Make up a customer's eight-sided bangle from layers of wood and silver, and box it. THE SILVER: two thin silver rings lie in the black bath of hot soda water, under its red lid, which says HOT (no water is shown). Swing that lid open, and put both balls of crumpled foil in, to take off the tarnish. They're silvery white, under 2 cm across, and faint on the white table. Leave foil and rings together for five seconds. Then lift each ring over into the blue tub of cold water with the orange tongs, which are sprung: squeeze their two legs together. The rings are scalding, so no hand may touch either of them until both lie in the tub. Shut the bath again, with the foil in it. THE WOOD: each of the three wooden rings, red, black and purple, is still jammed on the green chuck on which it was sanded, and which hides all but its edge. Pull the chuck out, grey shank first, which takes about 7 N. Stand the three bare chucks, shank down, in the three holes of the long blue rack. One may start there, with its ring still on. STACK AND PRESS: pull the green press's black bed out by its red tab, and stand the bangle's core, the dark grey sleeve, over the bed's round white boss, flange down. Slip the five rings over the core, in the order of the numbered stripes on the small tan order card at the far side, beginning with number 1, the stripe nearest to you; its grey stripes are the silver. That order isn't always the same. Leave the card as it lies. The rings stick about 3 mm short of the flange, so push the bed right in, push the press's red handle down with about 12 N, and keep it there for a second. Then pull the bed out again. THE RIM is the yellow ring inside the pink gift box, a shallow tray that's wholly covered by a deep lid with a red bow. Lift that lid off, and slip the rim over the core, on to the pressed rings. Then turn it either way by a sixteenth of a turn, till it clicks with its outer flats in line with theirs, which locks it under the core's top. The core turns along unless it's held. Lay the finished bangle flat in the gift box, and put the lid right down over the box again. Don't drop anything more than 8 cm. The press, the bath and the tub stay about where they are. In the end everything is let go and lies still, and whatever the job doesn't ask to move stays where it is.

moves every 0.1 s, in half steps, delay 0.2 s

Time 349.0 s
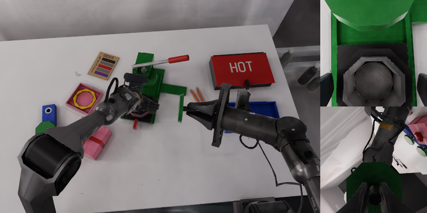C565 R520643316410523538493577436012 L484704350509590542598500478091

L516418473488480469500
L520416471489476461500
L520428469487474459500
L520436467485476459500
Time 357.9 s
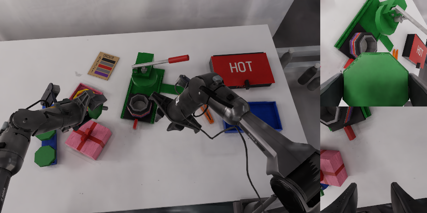C565 R503674318460592496580533451035 L456665328548569554563430534069

R464538523522494474500 L418534522503500536490
R466534524520494477500 L424530522503502534490
R464536521522494478500 L422532522501504536490
R462538521524494478500 L416534522499504538490
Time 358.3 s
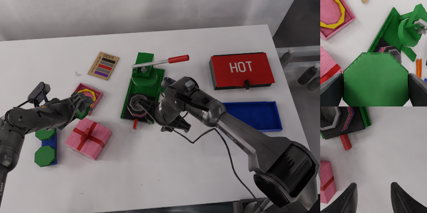C565 R499681319475597503588524458035 L444670330535576554575442532069

R464534523524494480500 L422532520499504534490
R460536523526494480500 L420532520497506534490
R458536523528492480500 L416532522497508536490
R462532521527494482500 L422530520495508534490
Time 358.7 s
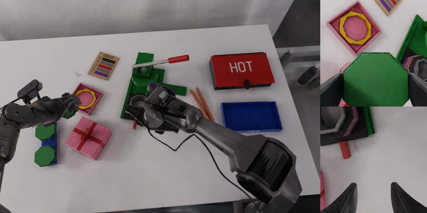C565 R494687320488599512592515465035 L432675332523582552585457531069

R460534521529492482500 L418530520495508534490
R458536521531492484500 L416532520493510536490
R460532521529492486500 L420530518494510532490
R458534521529492488500 L422538518494512532490
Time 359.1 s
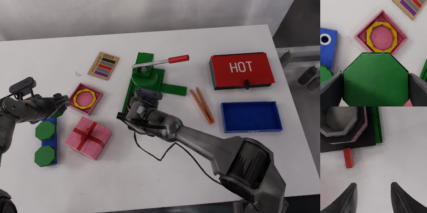C565 R489693322500597524596508471035 L420680334510587548593474527069

R456536523529490488500 L424544520494512530490
R458538523529490488500 L424548520494512530490
R466540526525492492500 L443562516496510524490
R474540528518494495500 L461576511499506516490
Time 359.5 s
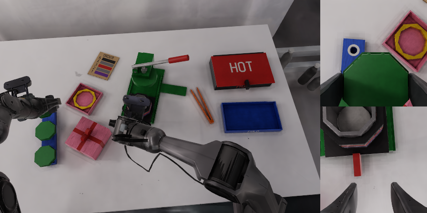C565 R485699324506593536597503477035 L410685336501590543597488523069

R476540528516494499500 L475586508499504512490
R480528525512496501500 L484568503500502506490
R484530523508498503500 L490538501
R488534525504498504500 L494516502
